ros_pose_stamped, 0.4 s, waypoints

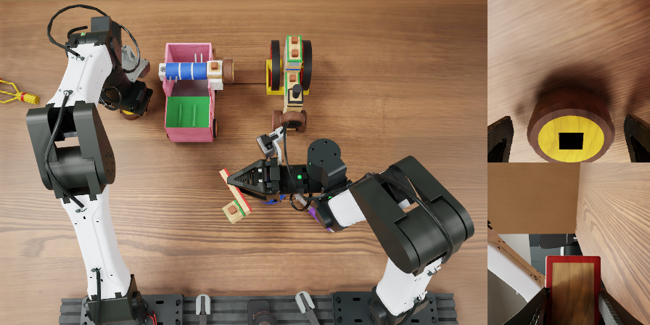R 241 44 126, -1 100 -10, 3 -10 -99, 31. L 462 292 18, 0 0 -100, -32 -95 0, 75. Camera 20 23 905, 32 0 -95, -2 -100 -1
right_pose: {position: {x: 0.2405, y: 0.0436, z: 0.1265}, orientation: {x: -0.741, y: -0.014, z: -0.006, w: 0.671}}
right_gripper: {position: 0.0310}
left_pose: {position: {x: 0.4617, y: 0.2924, z: 0.0184}, orientation: {x: 0.987, y: -0.163, z: 0.002, w: 0.000}}
left_gripper: {position: 0.0753}

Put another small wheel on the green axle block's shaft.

right_pose: {position: {x: 0.2409, y: 0.0433, z: 0.1279}, orientation: {x: -0.741, y: -0.016, z: -0.008, w: 0.672}}
right_gripper: {position: 0.0000}
left_pose: {position: {x: 0.4614, y: 0.2916, z: 0.0169}, orientation: {x: 0.985, y: -0.172, z: 0.001, w: 0.000}}
left_gripper: {position: 0.0355}
